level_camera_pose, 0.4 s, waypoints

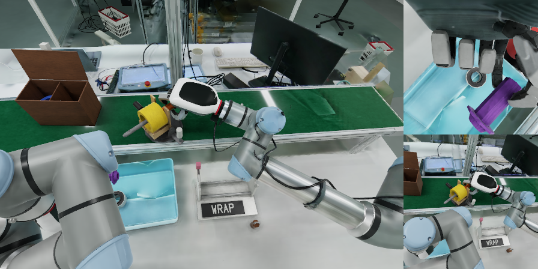R -92 548 490, -71 70 8, -54 -62 57, 23, tips 27 93 188, 29 133 192, 32 113 125, 3 132 142, -23 143 118. L -287 571 217, 11 46 88, 5 88 -46, 26, tips -19 98 192, -22 138 197, -19 114 125, -3 124 104, 16 127 84. Camera 818, 5 83 56, 100 -6 0
R477637372429570508446438557023t500500500i500500500m500500500r500500500l500500500 L428643304511546588505588454026t500500500i500500500m500500500r500500500l500500500

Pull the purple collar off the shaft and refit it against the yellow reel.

R477637372429570508445438557000 L427643313486537592508593464000t500499501
